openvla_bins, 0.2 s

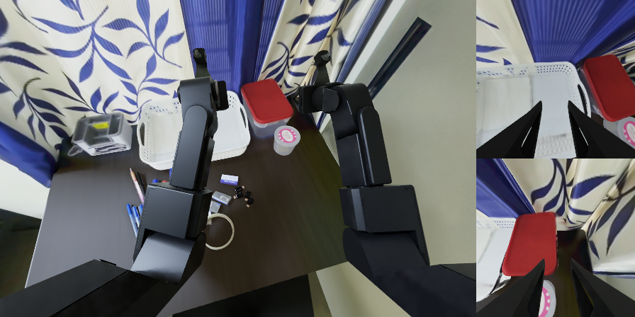R 185 -179 567, -28 -30 91, 95 -20 22, 40. L -75 -167 548, 2 -22 97, 99 -11 -4, 41. Base. Camera 553, 0 -50 -86

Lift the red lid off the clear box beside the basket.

128 120 138 121 117 118 50 154 132 138 131 131 122 52 128 128 128
